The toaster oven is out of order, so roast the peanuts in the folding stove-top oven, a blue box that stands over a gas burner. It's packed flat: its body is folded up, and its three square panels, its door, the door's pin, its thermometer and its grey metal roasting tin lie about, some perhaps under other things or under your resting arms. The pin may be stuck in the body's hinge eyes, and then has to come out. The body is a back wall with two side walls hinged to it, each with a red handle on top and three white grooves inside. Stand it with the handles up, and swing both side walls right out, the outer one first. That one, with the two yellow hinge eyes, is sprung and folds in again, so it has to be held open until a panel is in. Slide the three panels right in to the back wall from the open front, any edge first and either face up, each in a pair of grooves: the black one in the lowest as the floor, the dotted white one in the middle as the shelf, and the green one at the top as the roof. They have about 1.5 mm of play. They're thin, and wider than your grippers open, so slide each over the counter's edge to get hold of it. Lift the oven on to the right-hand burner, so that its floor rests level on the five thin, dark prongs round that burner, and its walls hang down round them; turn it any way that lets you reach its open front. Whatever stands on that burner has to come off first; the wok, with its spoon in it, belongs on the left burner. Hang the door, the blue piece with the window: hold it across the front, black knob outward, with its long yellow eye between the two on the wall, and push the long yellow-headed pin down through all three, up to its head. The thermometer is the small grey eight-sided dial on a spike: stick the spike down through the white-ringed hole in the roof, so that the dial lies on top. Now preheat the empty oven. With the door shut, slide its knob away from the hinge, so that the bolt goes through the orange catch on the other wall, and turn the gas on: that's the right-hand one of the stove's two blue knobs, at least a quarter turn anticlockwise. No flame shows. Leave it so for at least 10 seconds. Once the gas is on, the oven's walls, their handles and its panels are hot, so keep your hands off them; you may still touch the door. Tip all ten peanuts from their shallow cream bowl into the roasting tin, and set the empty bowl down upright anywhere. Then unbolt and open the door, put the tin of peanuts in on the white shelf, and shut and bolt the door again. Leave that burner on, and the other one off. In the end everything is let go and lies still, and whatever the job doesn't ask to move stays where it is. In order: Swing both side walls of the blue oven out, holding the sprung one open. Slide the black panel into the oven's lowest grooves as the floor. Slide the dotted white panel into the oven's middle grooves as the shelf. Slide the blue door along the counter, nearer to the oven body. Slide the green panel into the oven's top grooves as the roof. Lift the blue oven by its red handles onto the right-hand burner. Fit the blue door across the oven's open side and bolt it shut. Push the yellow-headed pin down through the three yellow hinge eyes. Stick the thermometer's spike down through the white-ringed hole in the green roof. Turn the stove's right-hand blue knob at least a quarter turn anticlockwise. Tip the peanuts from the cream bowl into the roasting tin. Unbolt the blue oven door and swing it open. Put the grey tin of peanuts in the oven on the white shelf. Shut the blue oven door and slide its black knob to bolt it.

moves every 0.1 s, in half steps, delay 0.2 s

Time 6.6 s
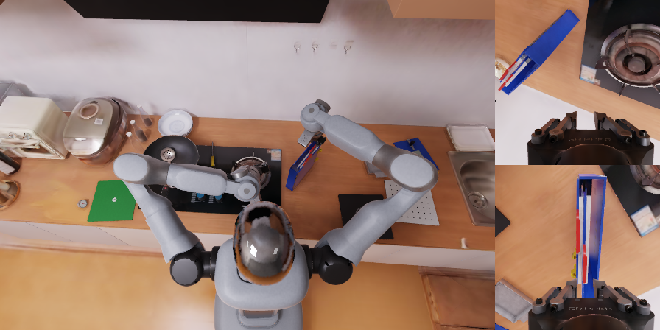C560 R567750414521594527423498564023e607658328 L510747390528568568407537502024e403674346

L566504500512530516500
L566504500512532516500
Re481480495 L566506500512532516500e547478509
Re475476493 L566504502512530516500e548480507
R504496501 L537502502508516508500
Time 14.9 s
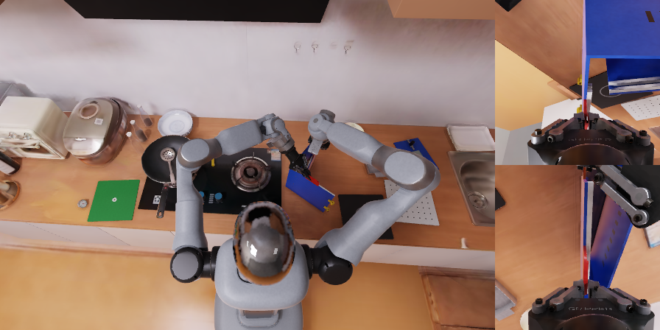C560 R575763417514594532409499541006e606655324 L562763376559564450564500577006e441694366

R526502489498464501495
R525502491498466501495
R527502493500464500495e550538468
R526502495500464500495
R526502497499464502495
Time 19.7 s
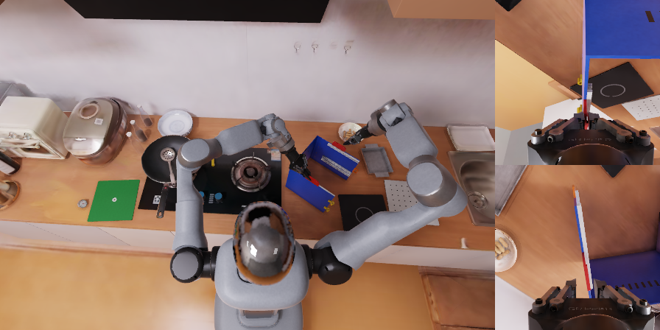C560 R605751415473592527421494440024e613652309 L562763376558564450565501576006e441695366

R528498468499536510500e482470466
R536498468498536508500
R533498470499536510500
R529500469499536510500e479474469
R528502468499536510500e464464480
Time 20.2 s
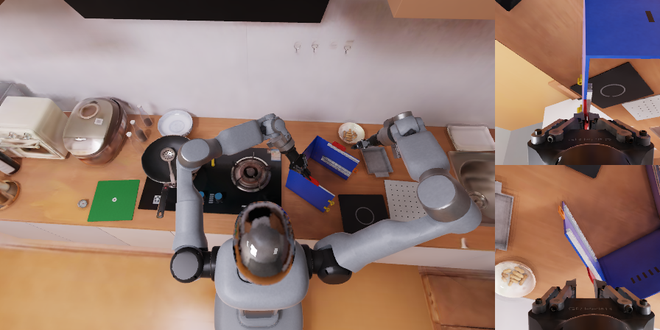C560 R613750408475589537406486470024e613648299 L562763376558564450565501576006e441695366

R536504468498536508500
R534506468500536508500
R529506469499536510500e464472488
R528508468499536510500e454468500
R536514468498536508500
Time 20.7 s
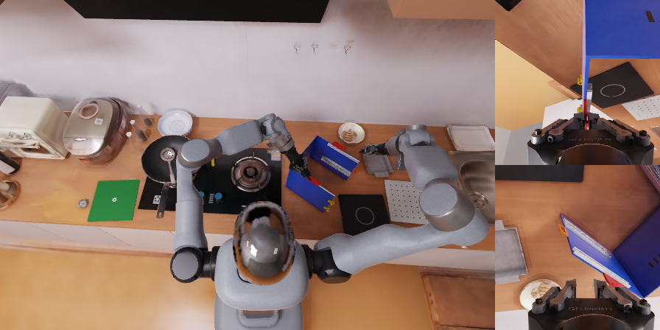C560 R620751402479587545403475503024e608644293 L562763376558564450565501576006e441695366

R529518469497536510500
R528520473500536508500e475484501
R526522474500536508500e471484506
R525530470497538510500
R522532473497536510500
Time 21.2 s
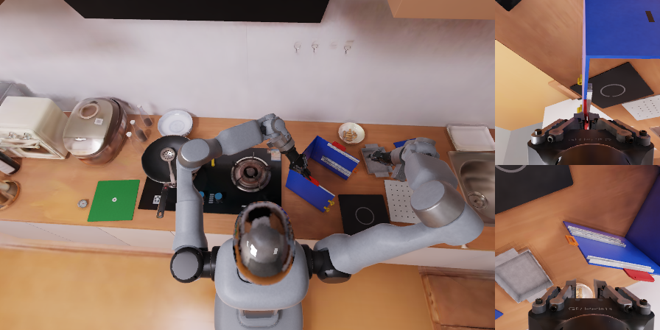C560 R628755396489585551412467535024e601639292 L562763376558564450565501576006e441695366

R519534476497536510500
R518536480499536510500
R514540481499536510500
R511542482497536510500
R508542486497534510500
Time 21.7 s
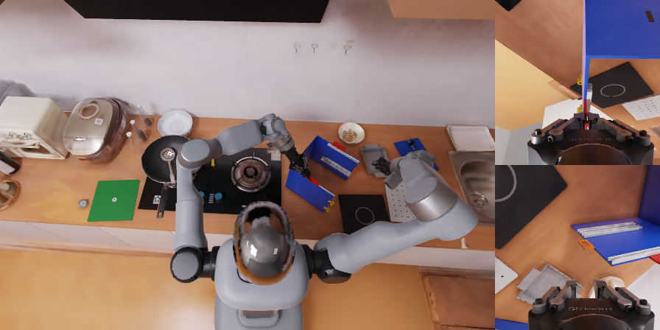C560 R633763391499585553434459563024e599638295 L562763376558564450565501576006e441695366

R508542488499536510500e511510511
R505544489499536510500e516512511
R498544491499534512500
R500544494499534512500
R499544496499536510500
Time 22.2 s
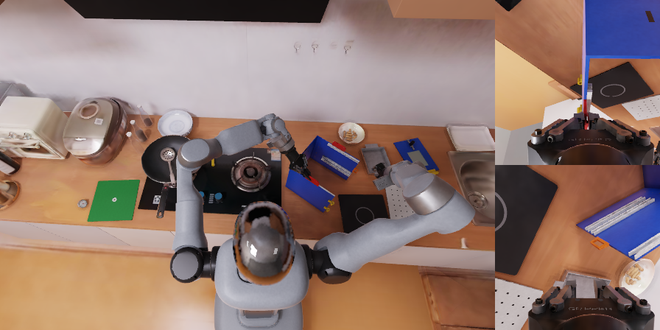C560 R636773389509585551463455581024e601640299 L562763376558564450565501576006e441695366

R497544495499536510500
R495544495499534512500
R497546495499534512500
R499544498499536510500
R497544497499536510500e537530510
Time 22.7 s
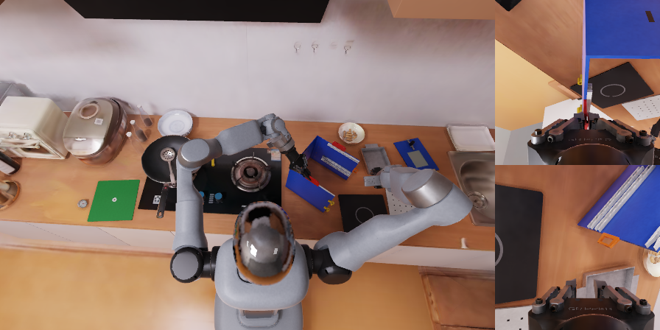C560 R637782388516586548494453588024e604643304 L562763376558564450565501576006e441695366

R494544498499534510500e540534507
R496544499499534512500
R500542500499534512500
R501538502501532511500
R501532502502528507500
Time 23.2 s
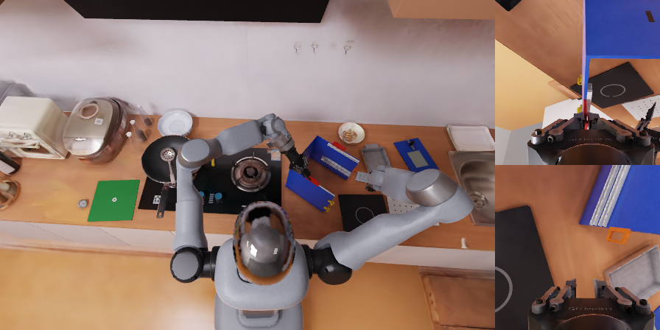C560 R637793387523589540528455585024e612651308 L562763376558564450565501576006e441695366

R501524502500522506500
R499512502499512504500
R503510503499510502500
R501512502501512502500
R501514502501512502500
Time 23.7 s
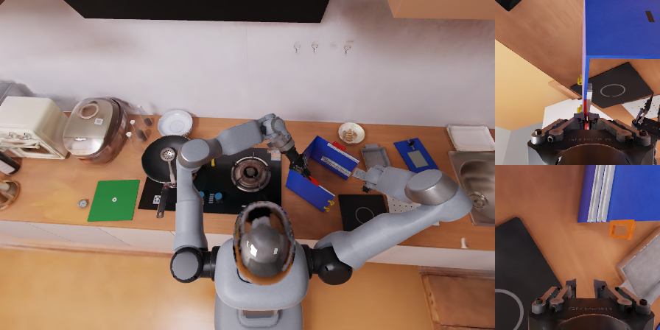C560 R637800387526590534548457577024e617657310 L562763376558564450565501576006e441695366

R501512502501510504500
R501512502501510504500
R504512501499512502500
R501508502499508502500
R501504502
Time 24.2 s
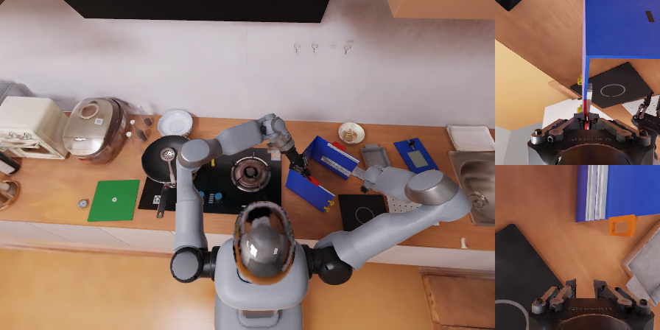C560 R637803387527591532557459571024e619659311 L562763376558564450565501576006e441695366

Re494496507
Re494496507
R504498501
hold
hold
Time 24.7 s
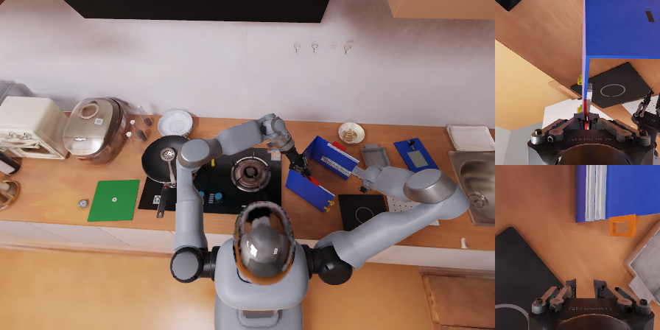C560 R637804387526591531558459571024e619661313 L562763376558564450565501576006e441695366

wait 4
R505526497
R507554496
R502552492
R499532498
R499518504
R499518502
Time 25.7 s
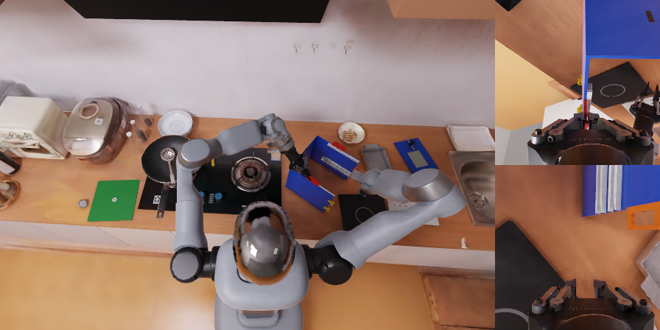C560 R639812386527591531558459570024e621665316 L562763376558564450565501576006e441695366

R499514498
R496508491
R495506474e497494497
R493506459e497490489
R493508450
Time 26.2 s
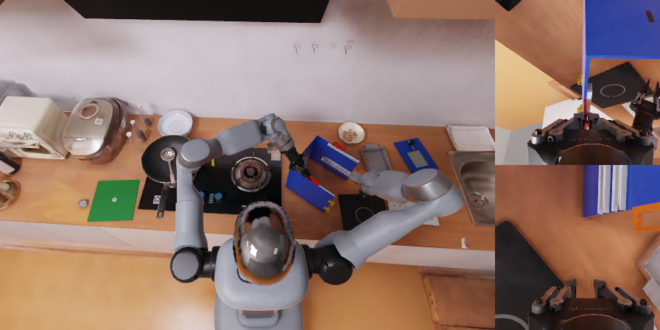C560 R639814386527591533558458570024e622666316 L562763376558564450565501576006e441695366

R491508452
R491506452
R489508449
R491508452
R491508452
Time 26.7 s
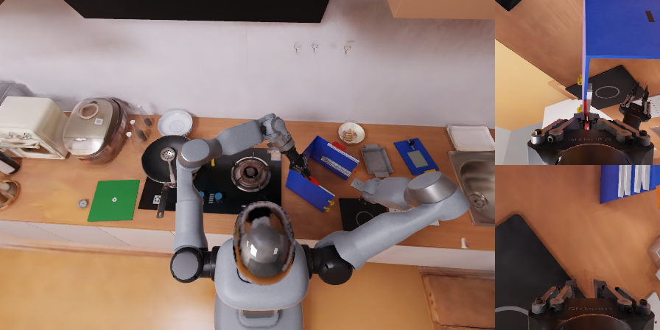C560 R639814376527591533557457570024e622664312 L562763376558564450565501576006e441695366

R489508449
R489508449
R489508464
R491508479
R492460492
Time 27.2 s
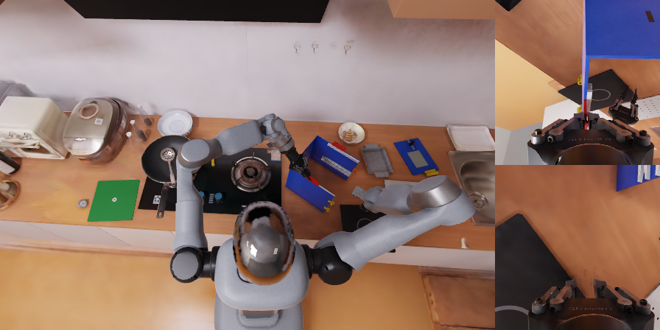C560 R638814368527590533557457570024e621660308 L562763376558564450565501576006e441695366

R492414498
R499430512e470452465
R500476506e497488481
R495502495
R494502498
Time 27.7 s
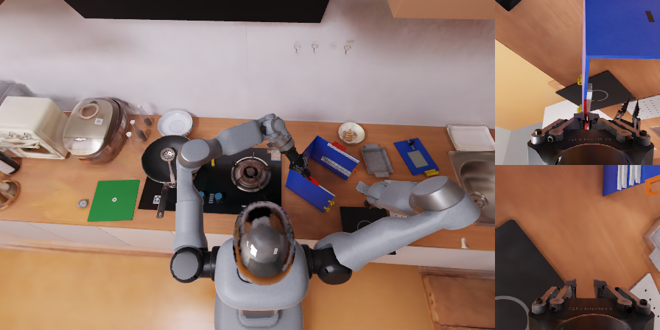C560 R638803368527591531558459570024e616653303 L562763376558564450565501576006e441695366

R494502498
R494502498
R496502499
R496502499
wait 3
R484500475512496495500
R471500448523490492500
R459510432516492496500
R463508433514494496500
R463504438520490495500
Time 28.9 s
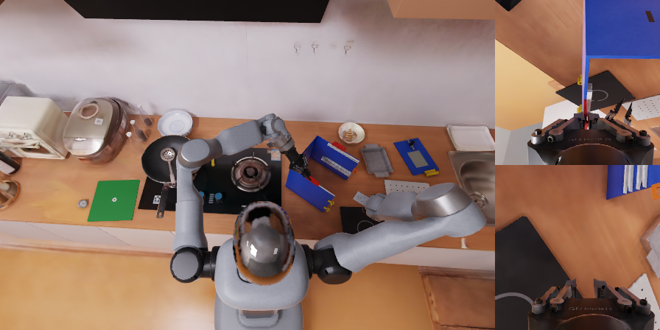C560 R634803361529585543552448568024e618653299 L562763376558564450565501576006e441695366

R460510427518492497500
R463510423518496495500
R463508425518498495500
R460512420516498496500
R477510450509500498500
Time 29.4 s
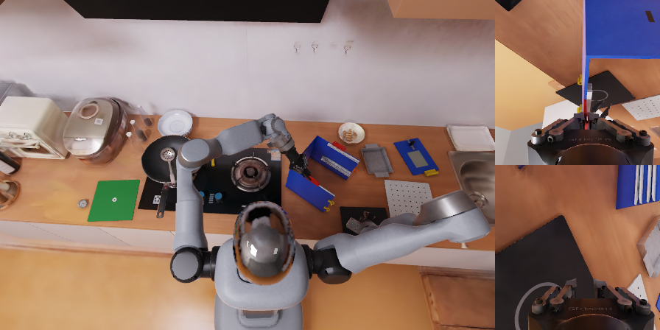C560 R626802347531571563542430558024e624660296 L562763376558564450565501576006e441695366

R479512448509502496500
R474502445520500489500
R465514426515504492500
R464512428517506490500
R466510428520506489500
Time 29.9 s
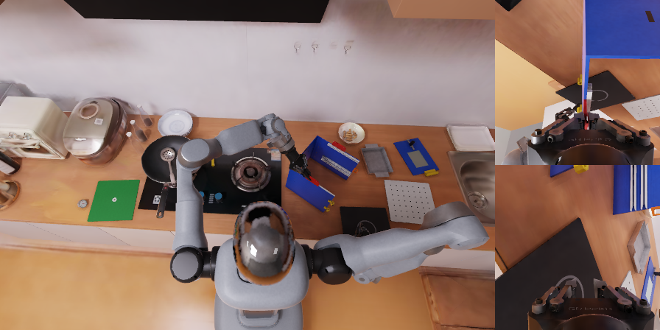C560 R619802334536558574536419546024e635677292 L562763376558564450565501576006e441695366

R474514439515506492500
R469506441523508484500e490600262
R450510428531510479500e452630204
R438518431530510483500e437634212
R414538414536514483500e399676185
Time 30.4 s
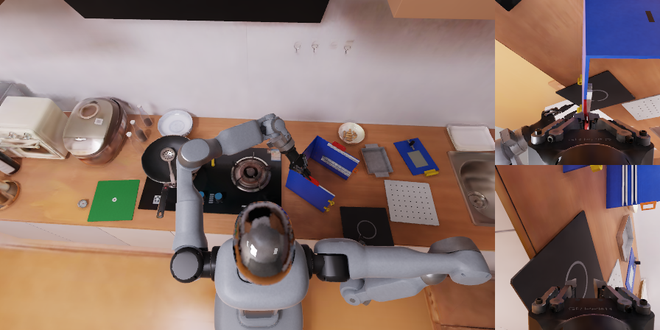C560 R619799323544545578527411536024e639694268 L562763376558564450565501576006e441695366

R394558404540518484500e343700161
R382568425535514495500e350690219
R380574454526512505500e370666296
R405558482516508509500e401620377
R469536479514510496500
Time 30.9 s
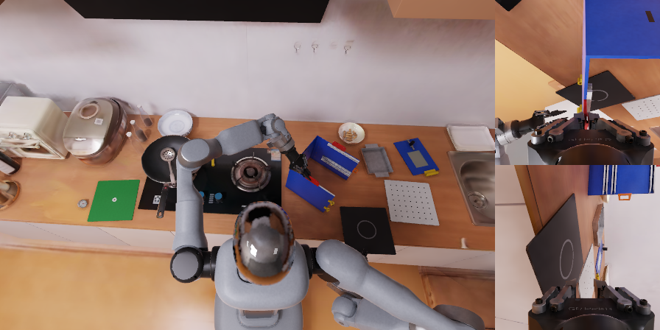C560 R611801309553524581515403519024e623706228 L562763376558564450565501576006e441695366

R498528468514510485500
R499534466512508487500e407556439
R502530478510508488500e417546454
R508528486505508489500
R506522493505506491500
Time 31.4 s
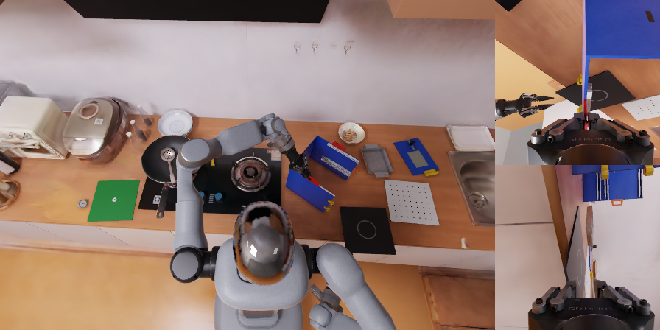C560 R606808304560510579509401505024e601726208 L562763376558564450565501576006e441695366

R502516494505504491500e438528476
R500516494504504493500e429522472
R507516490504506495500
R505514495504504495500
R503514497504502495500e442520486
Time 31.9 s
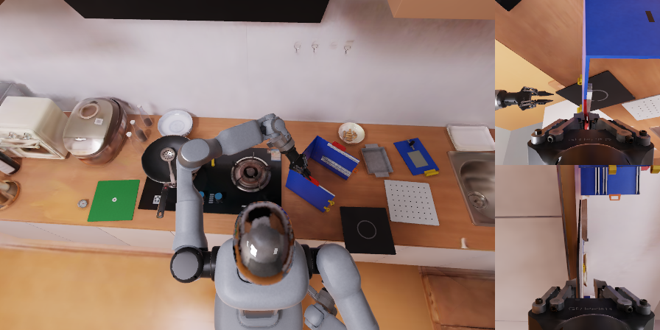C560 R606812303563502578502400500024e587734203 L562763376558564450565501576006e441695366

R501512496e435512482
R509508490
R505502495
R503502497
R501502496
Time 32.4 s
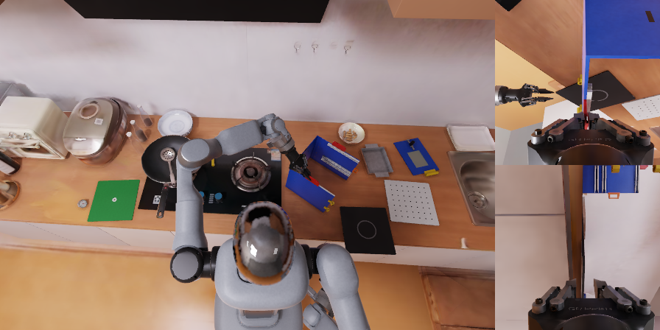C560 R607814303564499577500400498024e579737201 L562763376558564450565501576006e441695366

R501502496
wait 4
R518502517
R533502536501502498500
R534496543e473520499
R523494536e460514495
R523496521
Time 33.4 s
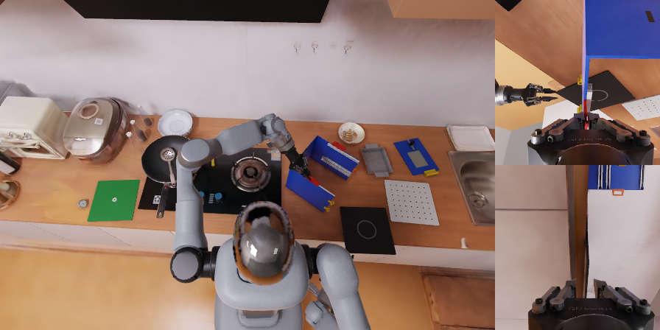C560 R611815308563499577499400499024e579739202 L562763376558564450565501576006e441695366

R520494524
R518496524
R518496526e493510502
R510496517e488506499
R505494505
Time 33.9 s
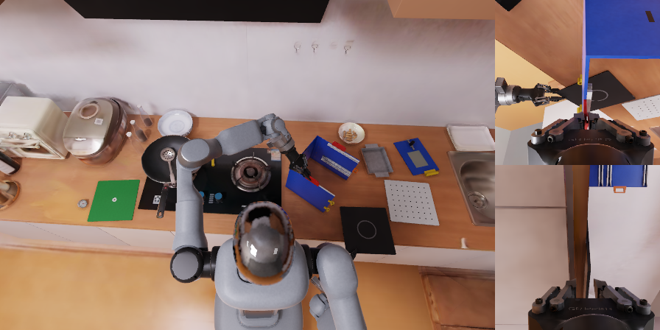C560 R616815313564499577499400499024e576741202 L562763376558564450565501576006e441695366

R499496502500500500476
R499496502500500500476
R499498502502500501487
hold
hold
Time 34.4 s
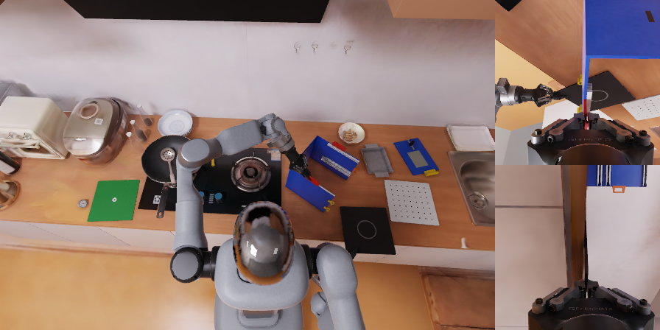C560 R617814314564498577499400499004e575741201 L562763376558564450565501576006e441695366

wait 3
R504478499
R509456498
R517450507501488498497
R520458516502476499497
R528472518501470498497
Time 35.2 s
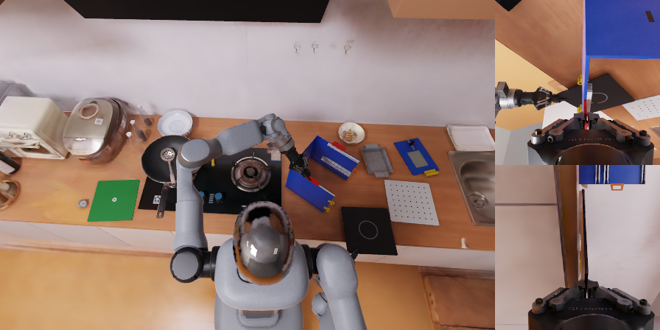C560 R618810314562500578501400499004e579736201 L562763376558564450565501576006e441695366

R531478521501466496497e570454516
R535482522501462496497
R536482520501462496497
R536484520499464496497
R536486520499464496497
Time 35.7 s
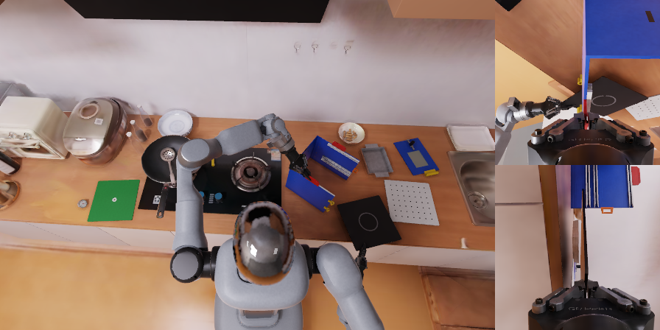C560 R624806318538499592501400499004e594726205 L562763376558564450565501576006e441695366

R535484522501464496497
R535486522501464498497
R533488522501464498497
R535488522501464496497e546502542
R530488525501464496497e541510540
